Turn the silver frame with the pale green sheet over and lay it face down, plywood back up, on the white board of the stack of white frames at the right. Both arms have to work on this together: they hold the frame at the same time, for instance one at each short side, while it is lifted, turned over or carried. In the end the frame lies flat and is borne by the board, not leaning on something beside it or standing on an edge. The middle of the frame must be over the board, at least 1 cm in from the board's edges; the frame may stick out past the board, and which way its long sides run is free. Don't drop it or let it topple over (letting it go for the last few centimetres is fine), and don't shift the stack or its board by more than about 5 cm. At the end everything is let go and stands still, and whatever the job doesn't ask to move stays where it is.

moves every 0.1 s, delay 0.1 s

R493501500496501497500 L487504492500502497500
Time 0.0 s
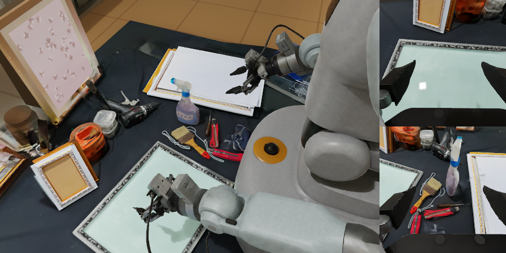C549 R534661443422559520523497597092e675585412 L465691354432560542551498586093e590612282

R486502500492502493500 L474509485500503495500
R469503495490503492500 L459512475499504494500
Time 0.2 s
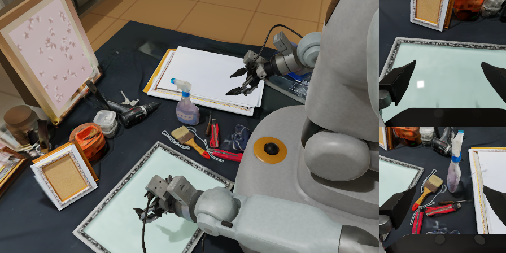C549 R534663443425564518524501597092e673587412 L463693353435561544553495585093e587612281

R459509488488503491500e456547512 L459517475499505491500e446503483
R454517479487503492500e449545526 L461517474499504492500e447500485
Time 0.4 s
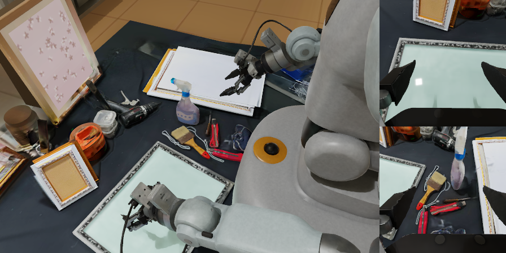C549 R525665440432572513528510596092e664597415 L452696347441566547556491582093e575613277

R455524477489502492500 L468517479499505493500
R458531474490501491500 L477520484499505492500
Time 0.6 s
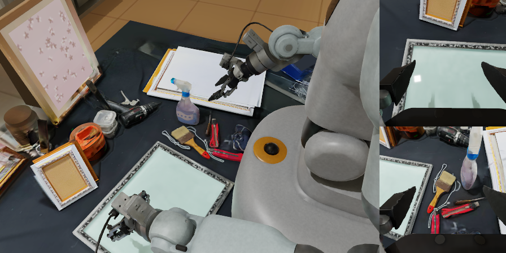C549 R518669436435576509531515594092e656603420 L447698343445568548558490581093e567613275

R461533476492500491500e440521551 L477517484499504493500
R463536475491501491500e441520529 L481517487499504493500
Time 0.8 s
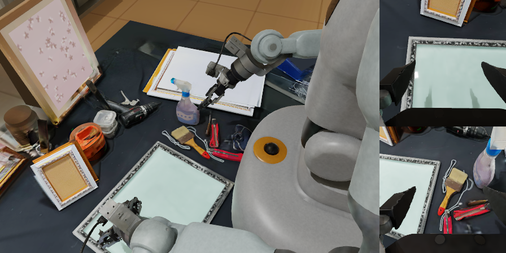C549 R510675431440580503533521592092e644609432 L442701341450571550560487579093e559613275

R464537477491501491500 L484517487499503493500
R466539476491502492500 L486517489499503493500
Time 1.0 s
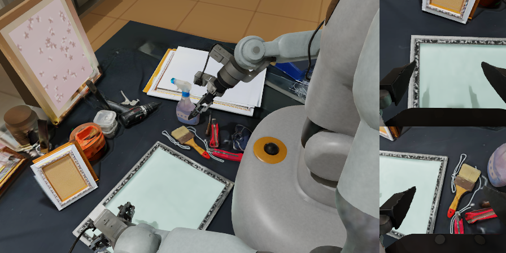C549 R503682425446584498535525590092e632613436 L438704338455573551562484577093e551612275

R468540476491502492500 L488518490499504493500
R474541479493502493500e453507503 L490517491499504493500
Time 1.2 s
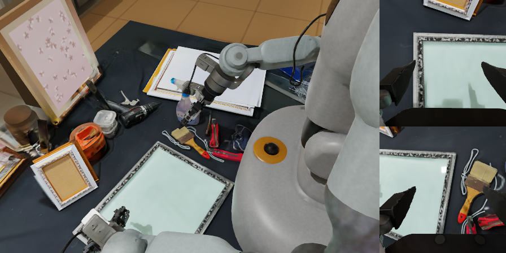C549 R494692418451587491539531587092e619617436 L435708337462576553564480574093e543611276

R477539485496501495500e458503506 L492516491499503494500
R484538487499500496500 L494515493499503494500
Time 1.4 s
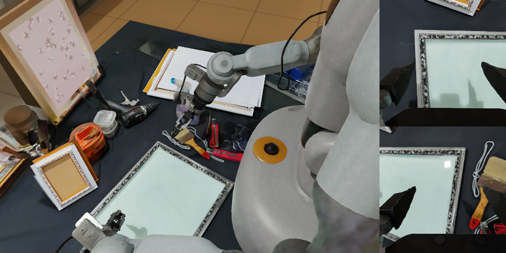C549 R490697416453588489540532586092e612618436 L433710336466577553565478573093e538610277

R486534488 L496515494499503494500
R490531490e477498507 L497513495499502495500
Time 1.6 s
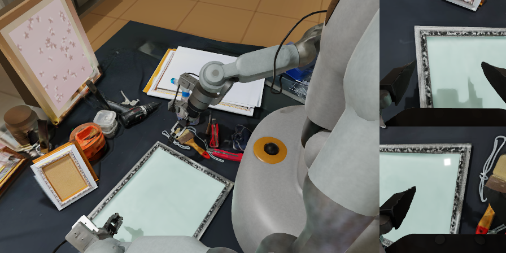C549 R485706412455589488541532585092e605618436 L432713335471579554566475571093e532609280

R493529494e479496513 L499513496499502496500
R498527500 L500512498500502496500
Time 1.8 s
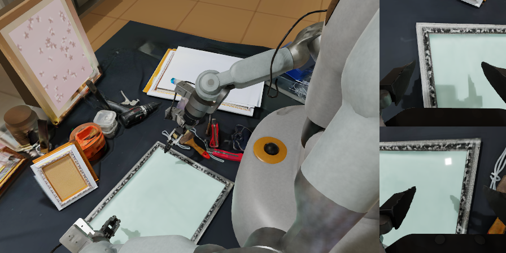C549 R484710410455588488541533585092e602618437 L431715334473580554566474571093e529608281

R500525501 L500511499500502496500
R500514500e492498506 L501507499
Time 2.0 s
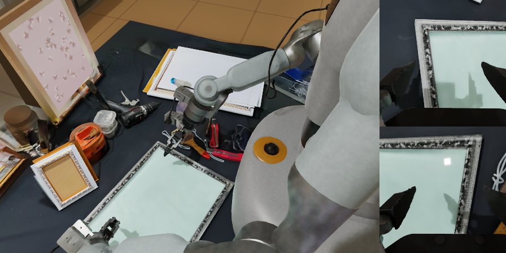C549 R484717411455589488541532585092e598617438 L431718334477581554566472569093e525607283

R500504500e495497507 L501503500
R500500503 L502501500
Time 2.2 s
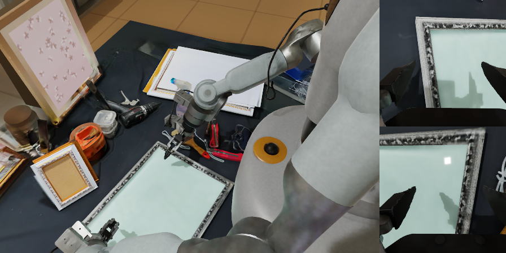C549 R483717410456589488541532585092e597617439 L431718333478581554566472569093e524607284

R500501502
hold
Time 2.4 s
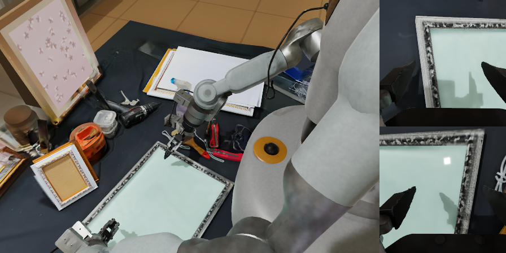C549 R483718410456589488541532585092e597617439 L431718333478581554566472569093e523607284

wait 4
R500504500 L499505500
R499509499 L499510499
R499511498 L498510499
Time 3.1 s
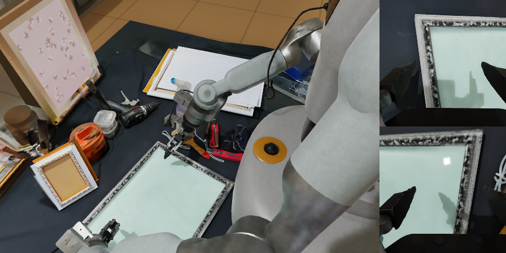C549 R483719411456589489541532585092e597617439 L431720333478581554567472569093e523607285

R499509497e490496508 L499510499
R499510498e490496510 L499511499
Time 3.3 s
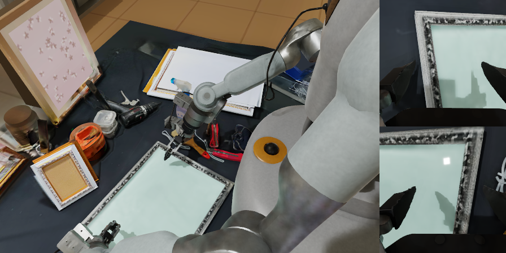C549 R483721409455589488542533585092e595617440 L431722333478581554566472569093e521607288

R500511502 L500512500
R501511501 L499511499
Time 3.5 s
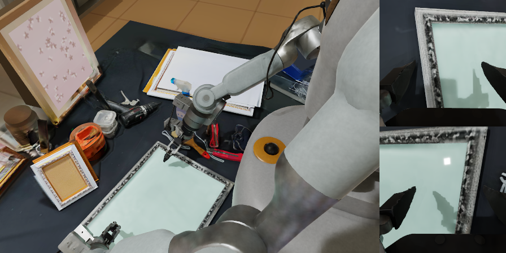C549 R483723411456589489541532585092e593616441 L431725333478581554567472569093e518606290

R500507498 L499508499
R499504497 L500505499
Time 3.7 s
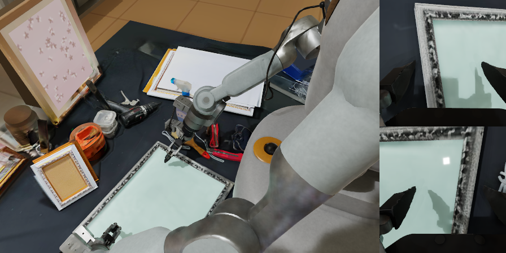C549 R483725411456589489541532585092e593616441 L431726333478581554567472569093e517606292

R500502498 L500503499
R502502498 L501503500
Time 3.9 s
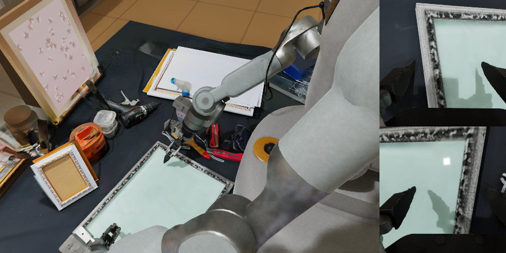C549 R482725411455589489541532585093e592616441 L430726333478581555566472569093e516605293

R502502498 L502503500
R502503499 L502503500
